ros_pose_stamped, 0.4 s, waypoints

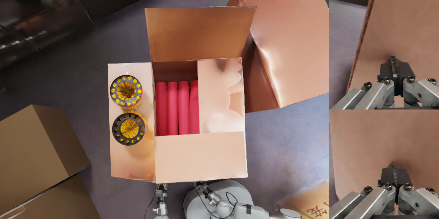R 357 178 506, 81 44 -38, 56 -77 31, 0. L 394 359 508, 89 -27 -37, -11 -91 40, 0. Camera 723 268 1794, 8 -2 -100, -24 -97 0
right_pose: {position: {x: 0.3569, y: 0.1778, z: 0.5056}, orientation: {x: -0.760, y: -0.337, z: -0.554, w: 0.044}}
right_gripper: {position: 0.0000}
left_pose: {position: {x: 0.3943, y: 0.3590, z: 0.5075}, orientation: {x: 0.827, y: 0.060, z: 0.522, w: 0.201}}
left_gripper: {position: 0.0000}

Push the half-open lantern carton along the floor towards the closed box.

right_pose: {position: {x: 0.3569, y: 0.1778, z: 0.5055}, orientation: {x: -0.760, y: -0.336, z: -0.555, w: 0.043}}
left_pose: {position: {x: 0.3943, y: 0.3589, z: 0.5097}, orientation: {x: 0.827, y: 0.060, z: 0.522, w: 0.201}}
